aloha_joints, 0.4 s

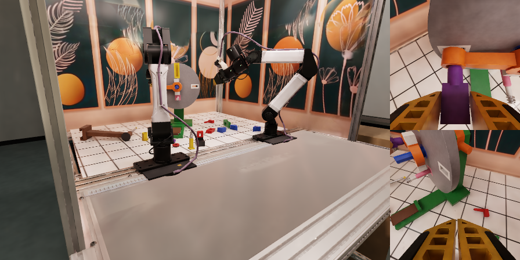R joints 42 54 54 -33 19 9, 266 -148 270, 81 27 -51, 33 -94 4, 0. L joints -21 98 95 -45 8 9, 423 120 253, 57 -36 -74, -55 -83 -1, 30. Camera -667 608 328, 80 -54 -26, -55 -83 0
[-0.359, 1.704, 1.653, -0.789, 0.143, 0.162, 0.32, 0.740, 0.939, 0.946, -0.579, 0.329, 0.164, 0.00]

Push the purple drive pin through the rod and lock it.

[-0.357, 1.708, 1.655, -0.779, 0.157, 0.155, 0.21, 0.938, 1.172, 0.962, -0.274, 0.636, 0.287, 0.00]
